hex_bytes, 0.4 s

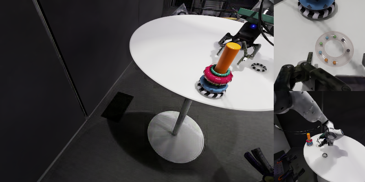R 398 371 538, -55 70 -45, -63 1 78, 88. Camera 414, 0 73 69, 100 -1 0

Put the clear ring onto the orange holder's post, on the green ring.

7C780991D80080080000C
